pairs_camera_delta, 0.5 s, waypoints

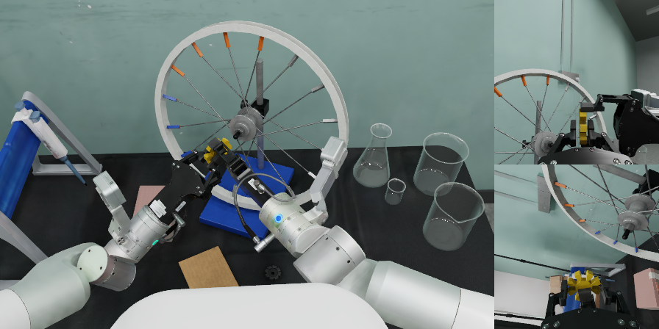R -39 -15 810, -59 -58 57, 29 50 81, 49. L -57 -14 818, 68 -73 2, 62 56 -55, 17. Camera 890, -3 -67 -74

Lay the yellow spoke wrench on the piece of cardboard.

R: position x=+0 y=+0 z=+0 rotation rx=+0.0 ry=+0.0 rz=+0.1 grip=-14 | L: position x=+6 y=-4 z=+1 rotation rx=+2.2 ry=+2.0 rz=-2.2 grip=-17
